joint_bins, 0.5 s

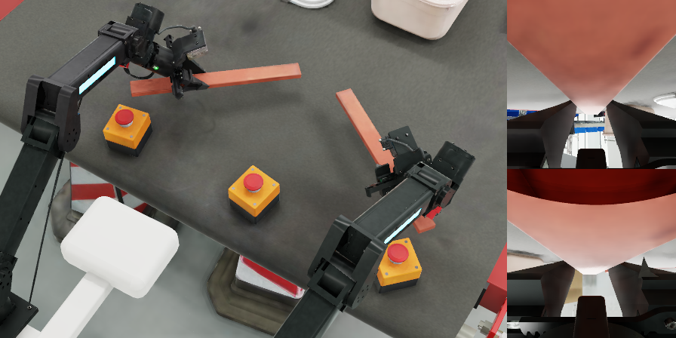R joints -9 156 138 -36 -46 -48, 631 -220 81, 49 65 -59, -81 59 -2, 35. L joints 8 155 141 -41 37 46, 633 224 79, 50 -54 -67, 75 66 3, 35. Camera -297 -466 1350, 50 30 -81, 52 -86 0

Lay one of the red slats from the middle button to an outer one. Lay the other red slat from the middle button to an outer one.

120 119 134 50 120 41 63 135 118 121 74 140 200 62
